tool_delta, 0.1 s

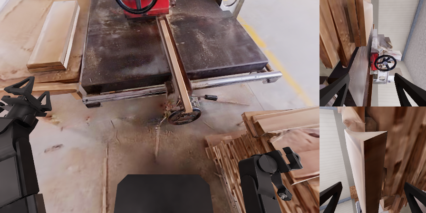R 448 551 91, 90 39 19, -39 92 -8, 100. L -420 393 306, 1 5 100, 1 -100 5, 73. Base. Camera 481, 0 87 50, 100 0 0

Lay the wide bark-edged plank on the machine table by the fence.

R500502501500500500499 L492506491498499500527 B500500500
